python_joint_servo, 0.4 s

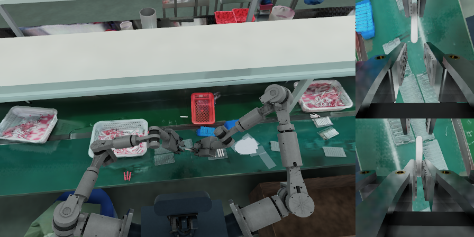R joints 22 70 -31 -111 49 30 61, 401 -104 162, 34 41 -84, 93 -26 25, 7. L joints 12 91 -35 -89 -64 82 14, 415 -40 168, 13 -41 -91, -93 26 -25, 21. Camera -144 17 1295, 56 -4 -83, -8 -100 -1
right.servo_j([0.381, 1.219, -0.533, -1.939, 0.861, 0.528, 1.068])
right.gripper.move(0.007)
left.servo_j([0.205, 1.585, -0.611, -1.558, -1.120, 1.428, 0.244])
left.gripper.move(0.021)

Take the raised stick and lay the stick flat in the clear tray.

right.servo_j([0.283, 1.210, -0.472, -1.894, 0.908, 0.621, 1.210])
right.gripper.move(0.003)
left.gripper.move(0.022)
